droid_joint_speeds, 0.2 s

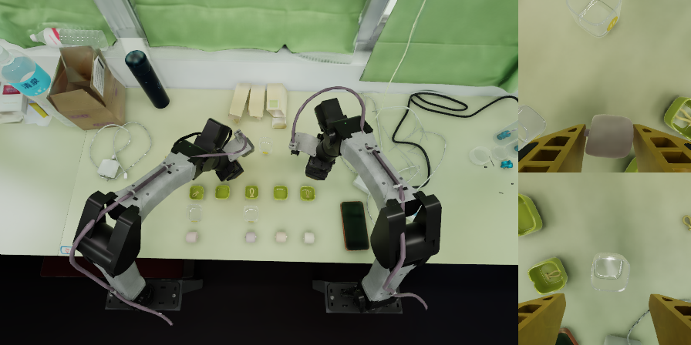R joints 16 113 90 -60 -6 -55, 381 -182 100, 9 14 -99, 94 -33 4, 68. L joints -29 112 79 -33 12 24, 382 64 71, 25 -36 -90, -82 -57 0, 36. Camera 70 -26 903, 32 1 -95, 1 -100 -1

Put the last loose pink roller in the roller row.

[-0.07, 0.18, 0.00, 0.19, -0.04, 0.13, 0.28, -0.21, -0.41, -0.56, 0.20, -0.27, -0.60, 0.74]
